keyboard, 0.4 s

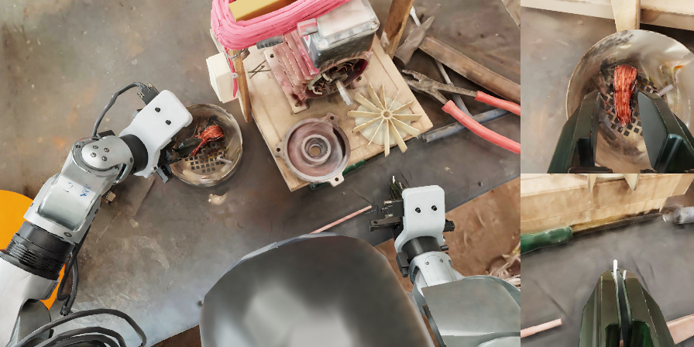R 207 646 99, -8 54 84, 99 -3 12, 1. L -103 606 174, 53 72 44, 62 2 -78, 28. Camera 670, 0 98 19, 100 0 0

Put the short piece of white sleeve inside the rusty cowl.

R> a7 r12 s2 i4 q7 l2 x1 L> a15 r17 s5 q2 l7
